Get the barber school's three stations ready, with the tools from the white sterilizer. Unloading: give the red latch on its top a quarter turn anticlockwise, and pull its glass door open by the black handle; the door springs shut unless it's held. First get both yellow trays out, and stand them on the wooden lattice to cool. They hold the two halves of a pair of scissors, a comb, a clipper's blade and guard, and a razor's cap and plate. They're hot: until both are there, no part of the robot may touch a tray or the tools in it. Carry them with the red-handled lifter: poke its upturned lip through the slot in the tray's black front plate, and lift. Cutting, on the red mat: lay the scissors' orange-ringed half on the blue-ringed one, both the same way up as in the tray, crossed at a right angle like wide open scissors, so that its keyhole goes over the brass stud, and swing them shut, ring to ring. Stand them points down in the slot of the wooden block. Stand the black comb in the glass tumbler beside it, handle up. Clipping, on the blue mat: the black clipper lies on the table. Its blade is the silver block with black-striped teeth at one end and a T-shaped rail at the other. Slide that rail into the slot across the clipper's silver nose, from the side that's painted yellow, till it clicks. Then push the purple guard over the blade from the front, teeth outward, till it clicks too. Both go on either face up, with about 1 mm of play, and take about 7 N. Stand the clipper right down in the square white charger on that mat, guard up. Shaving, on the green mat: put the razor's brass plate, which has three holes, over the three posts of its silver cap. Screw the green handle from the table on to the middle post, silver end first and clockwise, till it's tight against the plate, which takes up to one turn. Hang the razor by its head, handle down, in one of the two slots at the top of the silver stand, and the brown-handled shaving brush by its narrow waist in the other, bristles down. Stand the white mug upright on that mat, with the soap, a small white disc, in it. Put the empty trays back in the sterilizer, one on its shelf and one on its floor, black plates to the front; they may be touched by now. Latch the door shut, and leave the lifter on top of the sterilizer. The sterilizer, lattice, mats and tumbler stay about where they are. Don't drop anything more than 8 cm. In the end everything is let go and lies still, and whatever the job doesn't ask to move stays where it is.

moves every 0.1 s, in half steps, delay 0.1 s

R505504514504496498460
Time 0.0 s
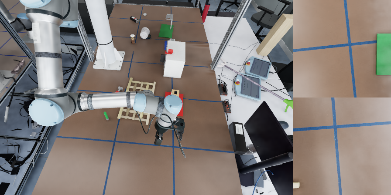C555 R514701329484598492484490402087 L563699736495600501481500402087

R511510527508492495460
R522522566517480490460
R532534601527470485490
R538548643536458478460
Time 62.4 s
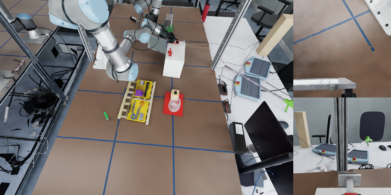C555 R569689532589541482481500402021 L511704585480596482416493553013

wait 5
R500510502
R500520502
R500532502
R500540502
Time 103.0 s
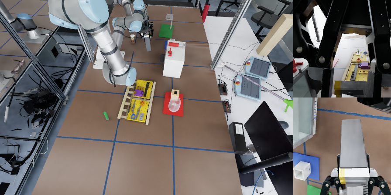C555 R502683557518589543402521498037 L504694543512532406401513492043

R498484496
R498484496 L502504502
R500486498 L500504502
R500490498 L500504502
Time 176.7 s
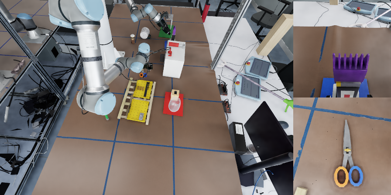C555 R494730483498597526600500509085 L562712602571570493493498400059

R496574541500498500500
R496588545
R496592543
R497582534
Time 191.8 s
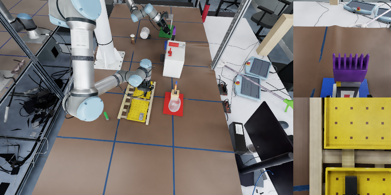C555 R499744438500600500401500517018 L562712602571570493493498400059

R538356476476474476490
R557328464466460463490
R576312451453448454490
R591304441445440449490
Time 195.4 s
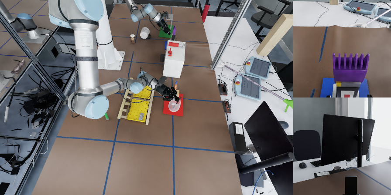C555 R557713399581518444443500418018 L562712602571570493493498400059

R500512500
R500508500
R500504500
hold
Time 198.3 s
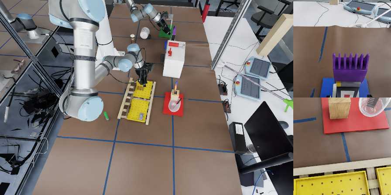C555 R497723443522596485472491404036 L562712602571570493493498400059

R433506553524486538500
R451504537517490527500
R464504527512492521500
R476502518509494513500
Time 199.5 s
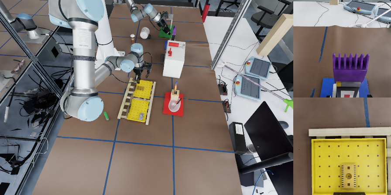C555 R486725452500600500481500402036 L562712602571570493493498400059

R508524497500500500510
R514556497500500500510
R520582496500500500510
R518596496
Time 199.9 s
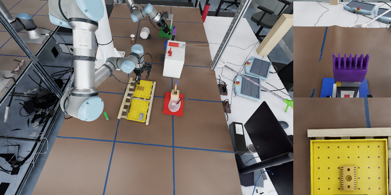C555 R487728452500600500481500402044 L562712602571570493493498400059

R516600496
R510588497
R506576497
R502556498
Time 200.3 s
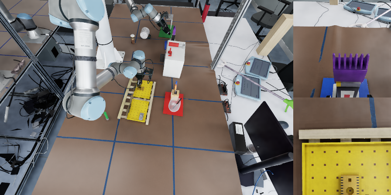C555 R489739451500600500481500402046 L562712602571570493493498400059

R500542500
R500530500
R500522500
R500514500
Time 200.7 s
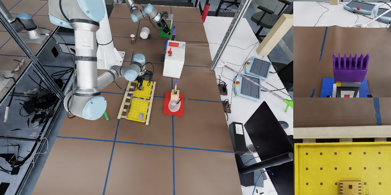C555 R489744451500600500481500402046 L562712602571570493493498400059

R498508500
R498504500
hold
hold
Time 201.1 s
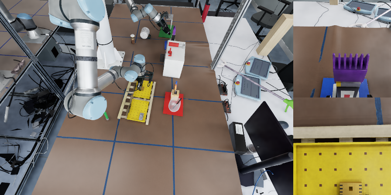C555 R489746451500600500481500402046 L562712602571570493493498400059

hold
R500502500500500500460
R500500500500500500460
R500500500500500500460
hold
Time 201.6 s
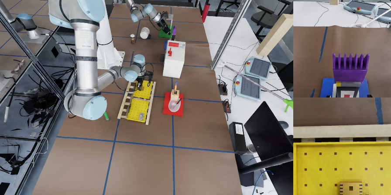C555 R489746451500600500481500402040 L562712602571570493493498400059

R500500500500500500464
R500500500500500500466
R500500500500500500466
R500484500500500500466
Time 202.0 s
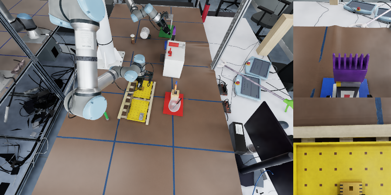C555 R489746451500600500481500402034 L562712602571570493493498400059

R500470498
R500446478500514500490
R502426456500528500490
R504428411500558500490
R506436373500584500490
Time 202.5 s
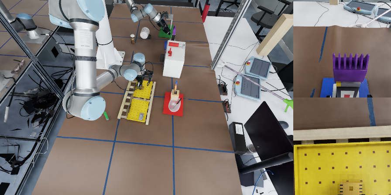C555 R489739448500600500474500403034 L562712602571570493493498400059

R506444335500610500490
R508448308500628500490
R506450292500640500490
R507452282500646500490
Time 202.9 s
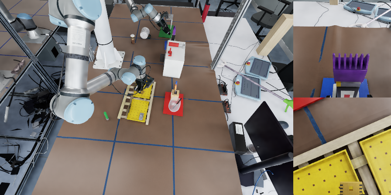C555 R490734431500600499439499421034 L562712602571570493493498400059

R505452281500646500490
R505454281500646500490
R503462301500632500490
R503468321500618500490
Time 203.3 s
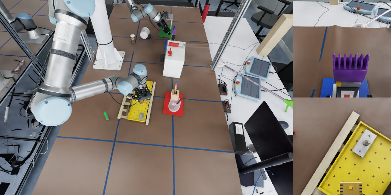C555 R491728405500600499405499469034 L562712602571570493493498400059

R501490363500590500490
R500510398500568500490
R500522436500542500490
R500528462500526500490
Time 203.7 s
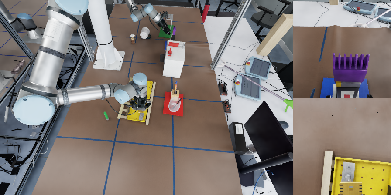C555 R491726387499600499401499510034 L562712602571570493493498400059

R500524480500514500490
R501520490500506500490
R502512496
R502508498
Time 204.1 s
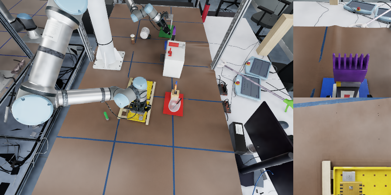C555 R491729383499600499402499518034 L562712602571570493493498400059

R502504500
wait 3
R500512500
R500524502
R500536500
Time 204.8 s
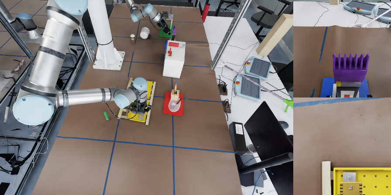C555 R491730383499600499402499518034 L562712602571570493493498400059

R500542500
R500540500
R500536500
R500528500
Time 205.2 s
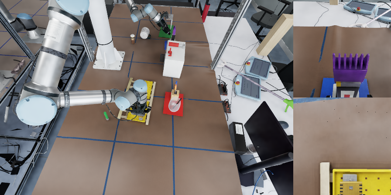C555 R491735383499600499402500518034 L562712602571570493493498400059

R500522500
R500514500
R500508500
hold
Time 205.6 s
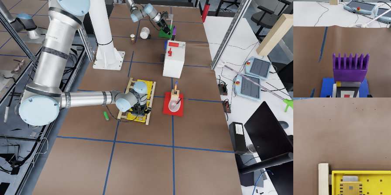C555 R491738383499600499402500518034 L562712602571570493493498400059

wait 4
R498502500502500500490
R498504500
R498506500
R498508500
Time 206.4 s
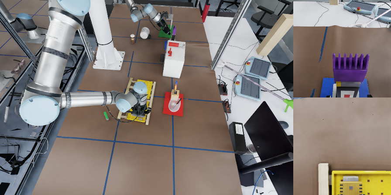C555 R491738383500600500402500518034 L562712602571570493493498400059

R498508500
R498508500
R500506500
R500506500
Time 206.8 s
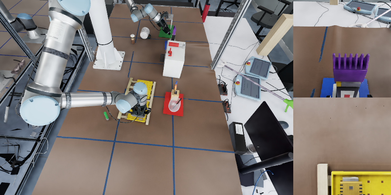C555 R491739383500600500402500518034 L562712602571570493493498400059

hold
hold
hold
hold
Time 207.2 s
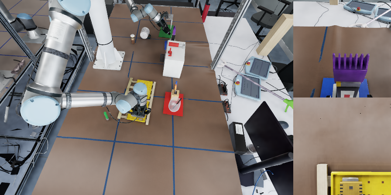C555 R491740383499600500402499518034 L562712602571570493493498400059

hold
R500502500
R500504500
R500506502498500502490
R500506502
R500508502
R500508500
R500510500
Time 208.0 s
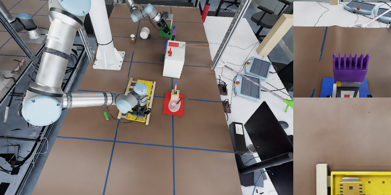C555 R491741383499600500402499518034 L562712602571570493493498400059

R498510500
R498510500
R500510500
R500510500
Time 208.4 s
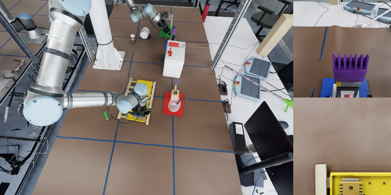C555 R491742383499600499402499518034 L562712602571570493493498400059

R500510500
R500508500
R500506500
hold
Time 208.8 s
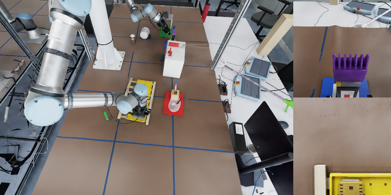C555 R491743383498600499402499518034 L562712602571570493493498400059

hold
hold
hold
hold
R500498500500500500514
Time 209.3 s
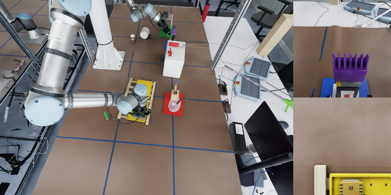C555 R491744383499600499402499518034 L562712602571570493493498400059

R500498500500500500510
R500498500500500500510
R500498500500500500510
R500484500500500500510
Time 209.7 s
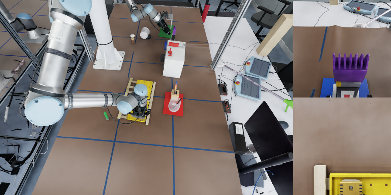C555 R491744383499600499402499518040 L562712602571570493493498400059

R500470500
R500436502
R498408500498498500500
R495402509489476495500
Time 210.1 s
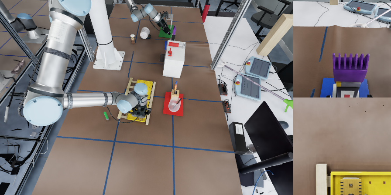C555 R491740384499600499402499518044 L562712602571570493493498400059

R489406515483456492500
R482418524471428489500
R477428530460406486500
R475440533457400488500
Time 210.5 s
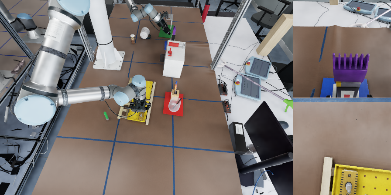C555 R490729385502600493400502502044 L562712602571570493493498400059

R475446535457402490500
R479456528461418494500
R482464524467432495500
R488472517474450498500
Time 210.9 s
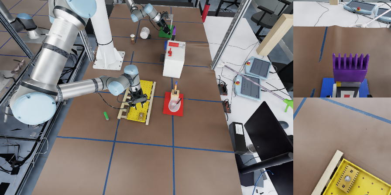C555 R488723389513597479407504463044 L562712602571570493493498400059

R491480513480462500500
R493486509486474499500
R495490507492482501500
R496494502494490501500
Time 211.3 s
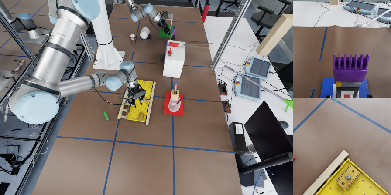C555 R487720391518595473415500447044 L562712602571570493493498400059

R498496500498494500500
hold
hold
hold
